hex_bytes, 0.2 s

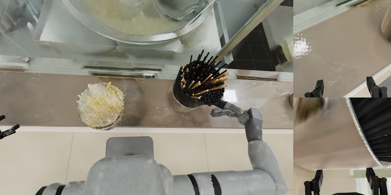R 457 806 294, -63 44 64, 1 -82 58, 72. L -529 683 88, 40 58 71, 88 -1 -48, 72. Camera 875, 11 94 31, 99 -11 0

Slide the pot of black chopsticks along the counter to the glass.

87480286C81D85080A000800800800800800800000
